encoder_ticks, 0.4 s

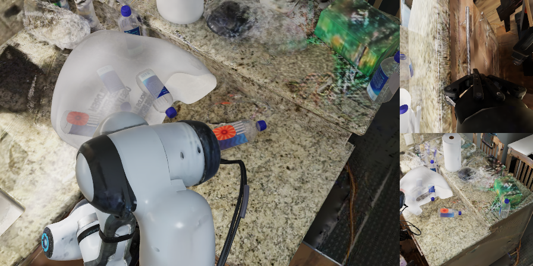R joints 23 34 37 -148 -87 115 67, 252 225 -97, 56 -42 -71, -75 11 -65, 0. Camera -26 -60 1061, 47 25 -85, 47 -88 0
2315,2434,2468,368,1061,3359,2805,0

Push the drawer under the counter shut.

2334,2450,2449,387,1056,3317,2808,0
